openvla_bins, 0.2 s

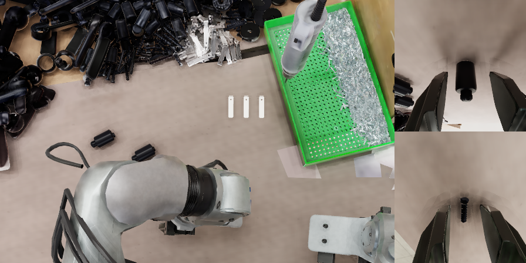R 248 167 809, 6 23 97, 16 -96 22, 27. L -50 122 828, -37 20 91, -3 97 -23, 41. Camera 852, -6 -22 -97

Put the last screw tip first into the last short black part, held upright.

127 129 128 128 126 127 82 128 128 128 128 128 128 132
